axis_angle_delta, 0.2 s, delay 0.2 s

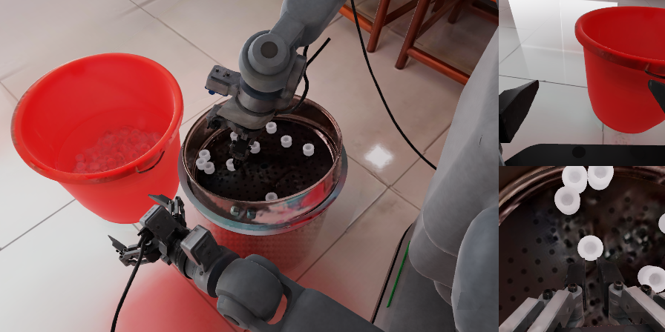R 428 -33 307, 17 8 -98, 15 -99 -5, 12. L 534 193 363, 94 -18 -29, -17 -98 4, 101. Camera 157 439 1078, 26 -51 -82, -89 -45 0

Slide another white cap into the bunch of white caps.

right position: 2.4 0.4 -0.4; rotation: 0.76 0.40 -0.51 0.5; gripper: 1.2
